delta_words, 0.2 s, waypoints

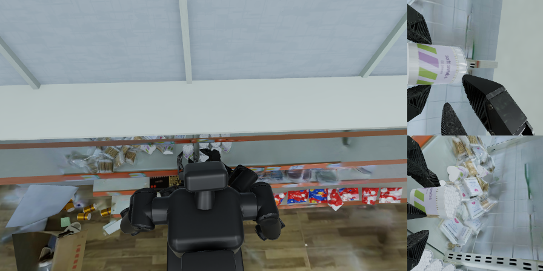R -52 1144 544, -67 37 64, 72 11 69, 78. L -81 1174 575, 9 -50 86, 99 -1 -11, 58. Camera 1289, 0 87 50, 100 0 0

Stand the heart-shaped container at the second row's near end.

R left 16 up 4 away 18 tipleft 1 open 1 L close 16
